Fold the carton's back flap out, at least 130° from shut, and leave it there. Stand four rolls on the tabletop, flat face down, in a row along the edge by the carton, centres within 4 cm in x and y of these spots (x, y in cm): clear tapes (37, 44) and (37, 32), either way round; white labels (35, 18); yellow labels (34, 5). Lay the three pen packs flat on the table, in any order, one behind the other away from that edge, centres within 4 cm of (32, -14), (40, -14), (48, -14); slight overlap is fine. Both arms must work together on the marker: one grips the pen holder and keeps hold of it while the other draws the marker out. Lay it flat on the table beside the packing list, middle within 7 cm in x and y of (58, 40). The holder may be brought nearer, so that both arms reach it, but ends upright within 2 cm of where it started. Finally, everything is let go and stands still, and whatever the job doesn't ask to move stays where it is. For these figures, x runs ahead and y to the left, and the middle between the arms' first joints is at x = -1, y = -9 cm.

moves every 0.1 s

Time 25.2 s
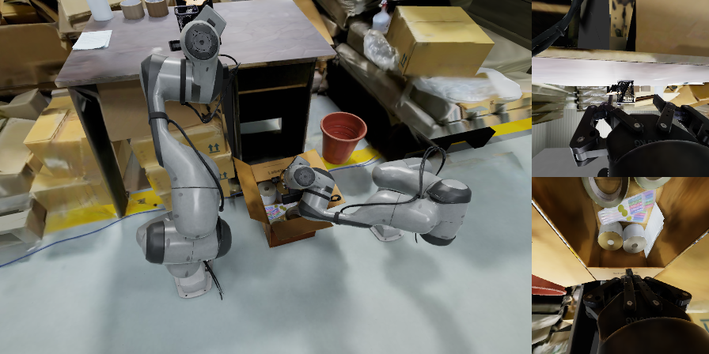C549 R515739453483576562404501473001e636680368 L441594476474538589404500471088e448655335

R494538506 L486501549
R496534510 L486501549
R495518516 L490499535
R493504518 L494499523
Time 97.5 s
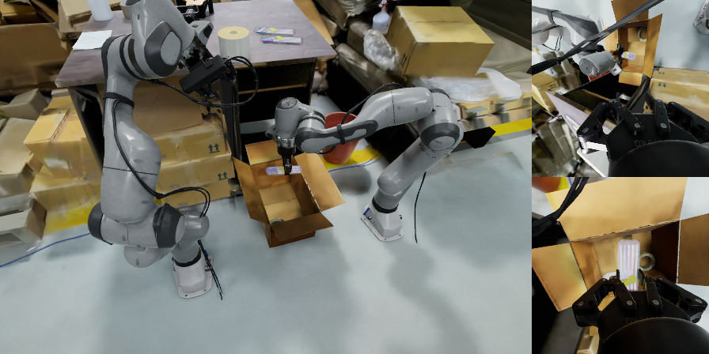C549 R521716449504600502508502400042e637635427 L469622442540587530412545488058e418643339

R525436495500502507490 L518543492501526511493
R527437494500502508490 L519542493501525511500
R530439494500502509490 L518542494501525511492
R531440493499502509490 L519542494501526511500
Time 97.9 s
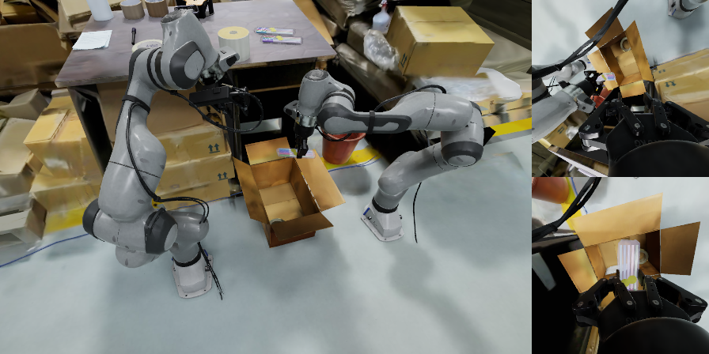C549 R532689447491600503503504400042e652639414 L477640438533593515408529526050e415644338

R530440495499501509490 L519542494501527510493
R529439496500501510490 L519543493501527510500
R527439499500502510490 L519543493501526508493
R527439500499502511490 L520543493501527507500
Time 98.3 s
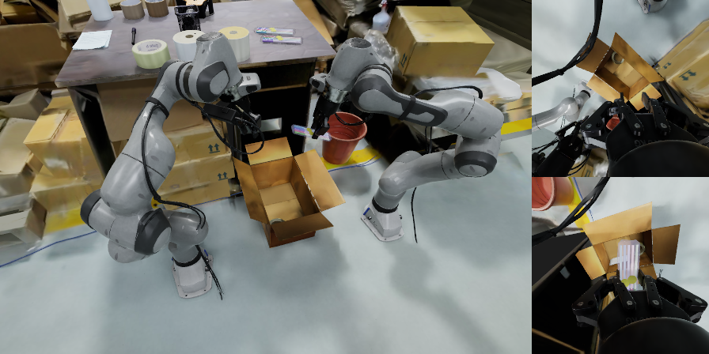C549 R544663447476597505499505400042e664643408 L486658434524597504424516563043e411642340

R524437503499501511490 L519544493501527506500
R522437505499501511490 L520544493501527506500
R519437508499502511490 L520543493501528504500
R518436510499502512490 L520543493500528503500
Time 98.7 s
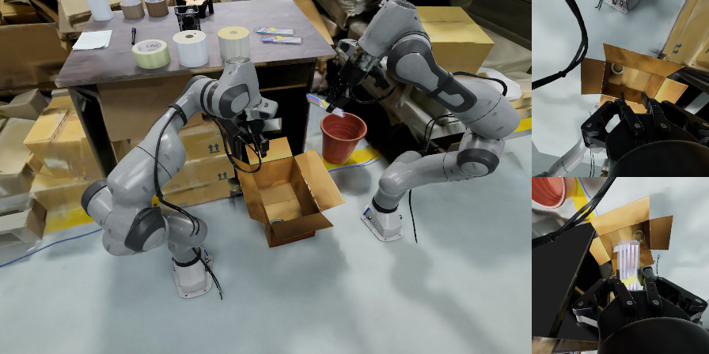C549 R552636451460591506494504400042e667644409 L494677429516599496457511590041e409641344

R515436513499501512490 L520543492500528502495
R513436514499501512490 L520543492500528501495
R511436516499501512490 L520543492499528500500
R512435516500501512490 L519543492498528500500
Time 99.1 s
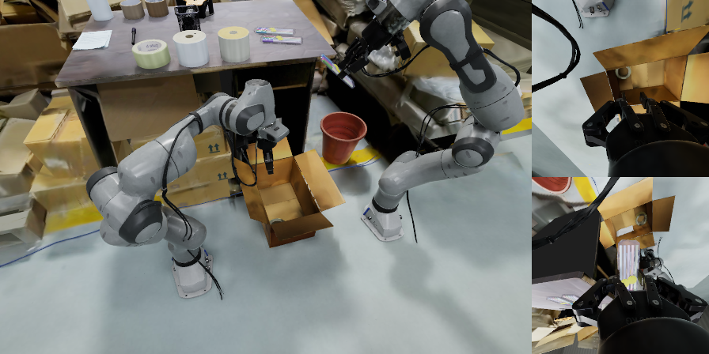C549 R557612458445584507491502400042e665641413 L502693426511599489494511599036e409638350

R507437520500501512490 L521543491498528499500
R501439524499501512490 L521542492498527498500
R478463533499500508490 L519542492498527498500
R459484539500499503490 L519542492497528498500
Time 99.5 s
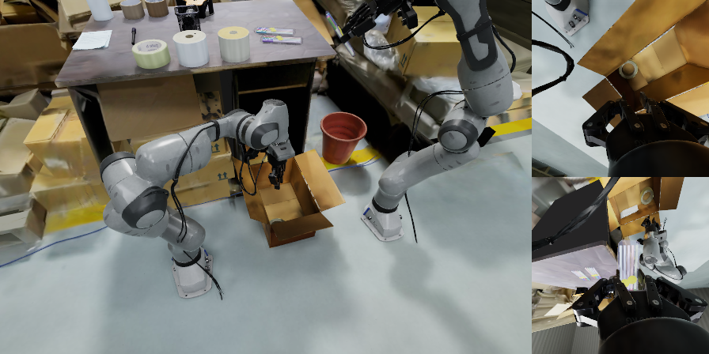C549 R553589473433574508488500401042e655636426 L512713420505598481543515589036e413635361

R450504539500499499490 L519543492498528498500
R456508535 L519543493498528497500
R465513526500499496490 L516543495499528497500
R467517524500499495490 L514544498499528496500
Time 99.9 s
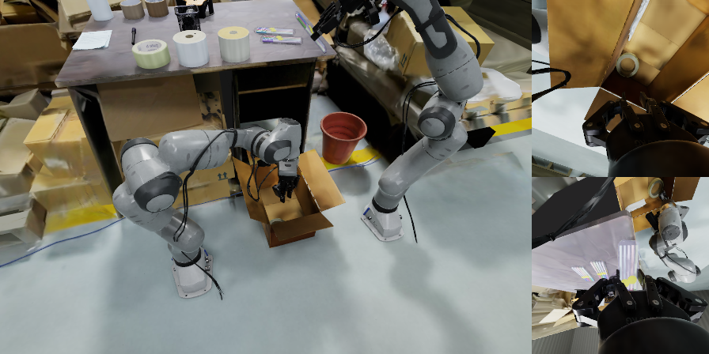C549 R535595488436577507488499401042e642633437 L519731417500597477578515561036e420634372

R469518517500499496490 L511546501499527495500
R473516509500500498490 L508547503499527494500
R477518501 L505547504499527494500
R475518501 L504548504500527493500
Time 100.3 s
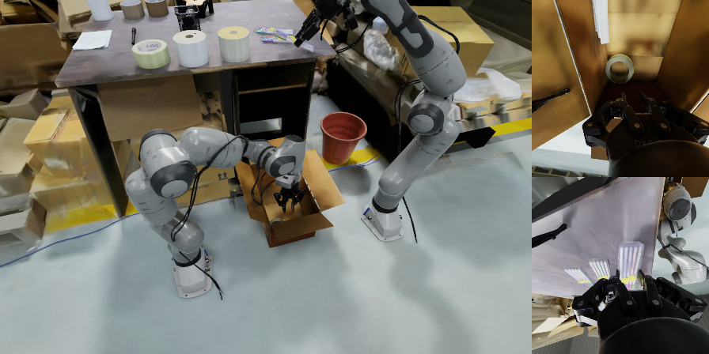C549 R523603493439579507488499401042e636633442 L522751417497597476597508522036e429635383

R479515500 L503548504500523494500
R485511498 L502547503500520494500
R494504497 L502541500500515496500
R498501498 L501538499500509497500
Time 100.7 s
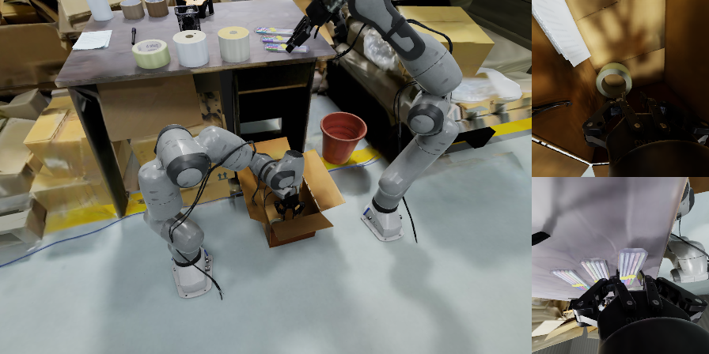C549 R517607494439579507488499401042e635633442 L523770417497597476600501494036e436638393

R501499498501499500516 L500528498500504498500
R501499497501499500516 L499520498
R501499497500499500516 L499508500
R501499497500499501512
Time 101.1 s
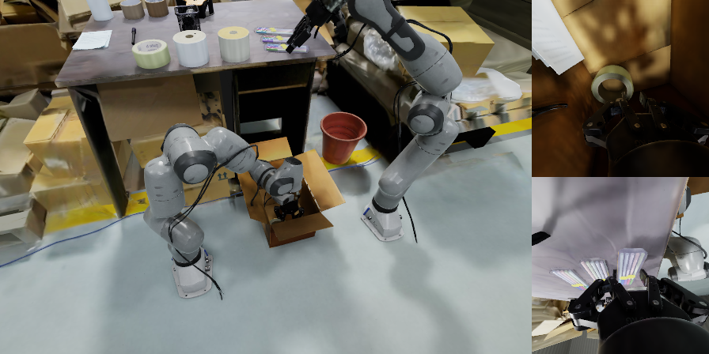C549 R517607493439579507488500401056e635633442 L523777416498597475600500492036e439640397

R501499498
hold
hold
hold
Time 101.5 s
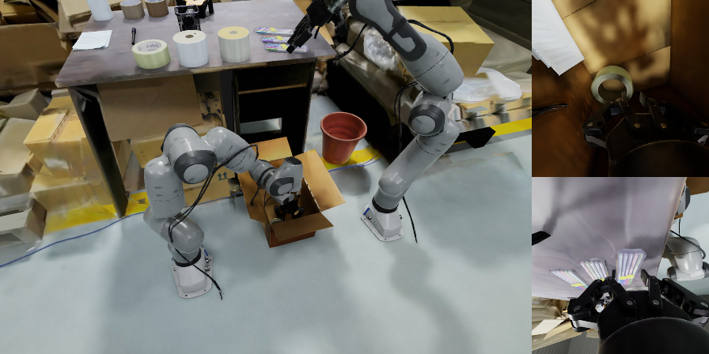C549 R518607493439579507489500401058e636633442 L523777416498597475600500492036e439640397

hold
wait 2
L499507499
L499514497
L500523495
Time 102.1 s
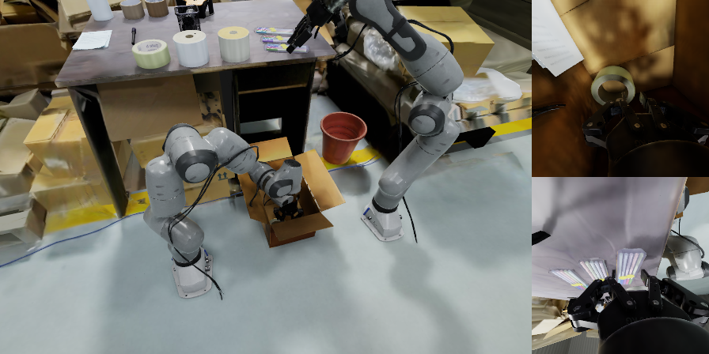C549 R518607493439579507489500401058e636633442 L523781415498597476600500492036e440640398

L501525495
L501521496
L500516497
L500507499501500501464
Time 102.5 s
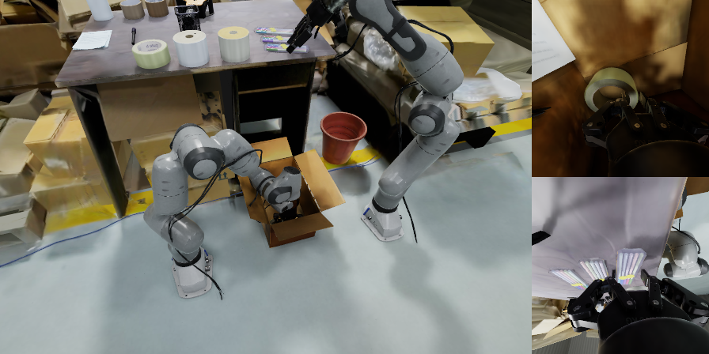C549 R518607493439579507489500401058e636633442 L523789414498597475600500492036e444643403

L500502500501500501464
L501499501500500500467
L500500501499500500476
L500500500499500500479
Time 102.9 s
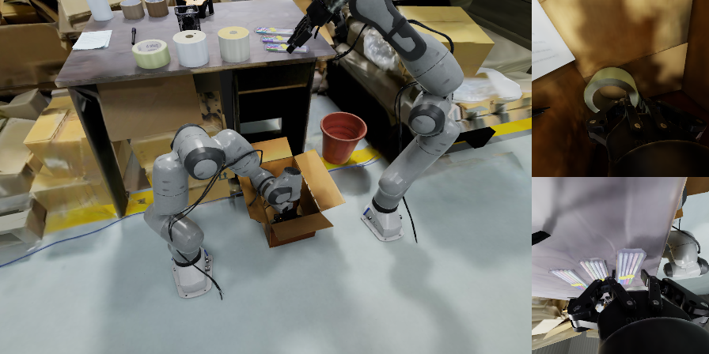C549 R518607493439579507489500401058e636633442 L523789414498597476600500492022e444643403

L500500500500501500479
L500500500500500500479
hold
R507492499 L501489501
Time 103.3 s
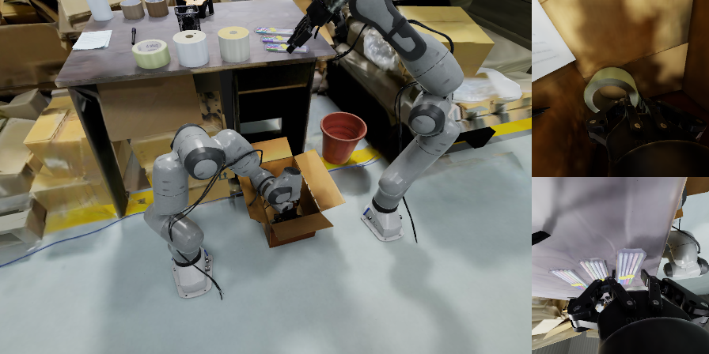C549 R518606493438578507489500401058e636633442 L523789414498597476600500492022e444643402

R513484498 L501478502
R531478490 L500458504
R541477483500499501500 L499447505
R553483474500498503500 L499439505500498501490
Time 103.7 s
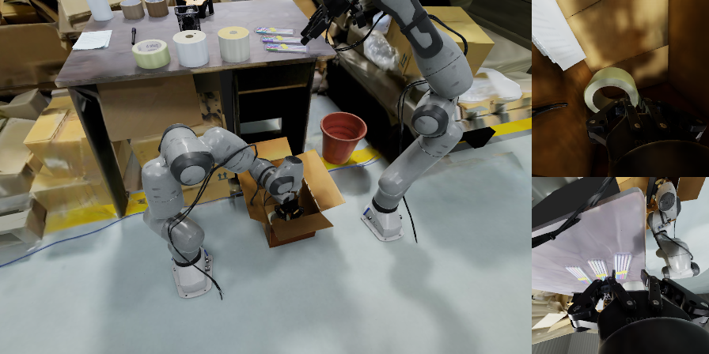C549 R532597488437577507490500401058e641634438 L523771416498597476600500493022e436638393

R558489469500498504500 L500437504500496501490
R558494468500498504500 L499434504500494502490
R556493468500497504500 L498431505499492502490
R551494472500497504500 L494430505500490503490
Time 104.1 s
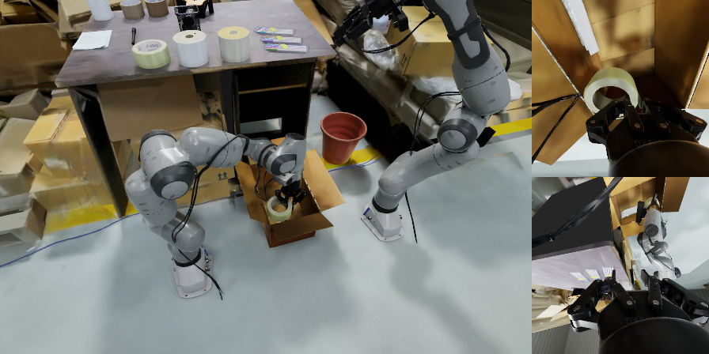C549 R554593475433574505493500400058e657636424 L523747418498597476600502502022e428634381

R547494475500497504500 L490430506501489503490
R532497482 L480434504503486503490
R520498488 L472436503504484503490
R505500497 L460443502506481504490
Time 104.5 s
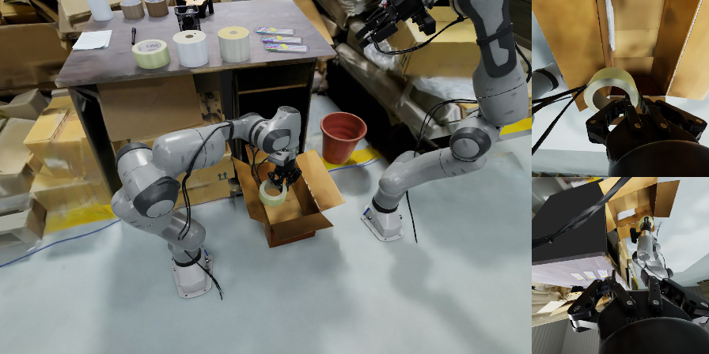C549 R569591467430571503495500400058e666640418 L514715420499598481596506527022e417635364

L455447501507478504490
L449452501508477504490
L446455501509477505490e475515460
L445456501509476505490e479516464
